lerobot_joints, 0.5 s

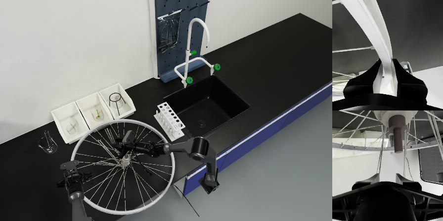R joints 41 105 -61 0 -27 11, 404 38 197, 76 63 -16, -61 78 16, 36. L joints -5 87 -58 15 35 -6, 377 304 133, 61 7 -79, 13 97 19, 14. Camera -236 142 1235, 51 -34 -79, -56 -83 0
{"right_j1.pos": 40.8, "right_j2.pos": 105.3, "right_j3.pos": -61.4, "right_j4.pos": 0.5, "right_j5.pos": -27.4, "right_j6.pos": 10.7, "right_grip.pos": 42, "left_j1.pos": -5.2, "left_j2.pos": 87.3, "left_j3.pos": -57.8, "left_j4.pos": 15.2, "left_j5.pos": 35.5, "left_j6.pos": -6.2, "left_grip.pos": 17}

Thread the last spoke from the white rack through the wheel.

{"right_j1.pos": 40.7, "right_j2.pos": 104.9, "right_j3.pos": -61.1, "right_j4.pos": 0.4, "right_j5.pos": -28.8, "right_j6.pos": 10.5, "right_grip.pos": 49, "left_j1.pos": -5.2, "left_j2.pos": 87.3, "left_j3.pos": -57.8, "left_j4.pos": 15.2, "left_j5.pos": 35.5, "left_j6.pos": -6.2, "left_grip.pos": 11}
